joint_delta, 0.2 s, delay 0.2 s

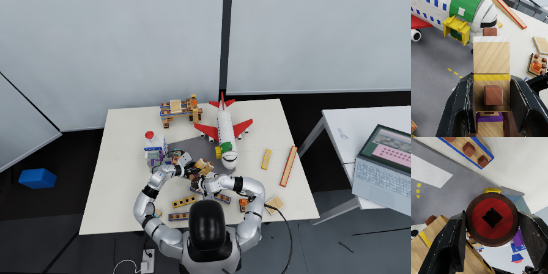R joints -82 -39 56 -16 -39 -29 72, 283 36 143, 43 38 -82, -38 90 22, 51. L joints -71 57 -33 1 -68 55 -33, 338 25 195, 27 -84 -48, -89 -40 20, 31. Camera -83 6 1153, 52 -3 -85, -9 -100 -2

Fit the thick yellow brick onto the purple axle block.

R502500495502502509496488 L500500500500500500500488
